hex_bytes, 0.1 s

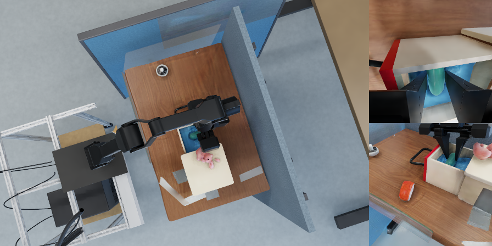R 60 1225 71, -9 96 -27, 29 -24 -93, 22. Camera 1290, 0 100 8, 100 0 0

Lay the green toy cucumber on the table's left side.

7E48067C180980380FDB8
